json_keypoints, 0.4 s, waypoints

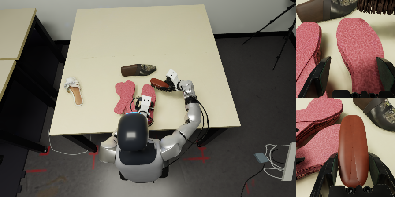R 401 -148 147, 43 71 -55, 84 -54 -4, 43. L 319 -40 105, 88 -13 -45, -21 -97 -13, 69. Camera -139 -43 1031, 46 -1 -89, -5 -100 -1
{"right": {"points": [348.6, -233.6, 212.7, 374.4, -130.9, 148.1, 427.2, -164.7, 145.8]}, "left": {"points": [213.5, -24.4, 159.4, 310.0, -83.2, 99.4, 328.7, 3.1, 111.0]}}

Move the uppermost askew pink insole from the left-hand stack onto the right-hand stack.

{"right": {"points": [322.7, -279.1, 218.7, 359.7, -188.3, 148.9, 377.3, -197.8, 148.7]}, "left": {"points": [233.2, 55.2, 158.0, 319.0, -22.3, 102.6, 352.1, 61.3, 110.4]}}
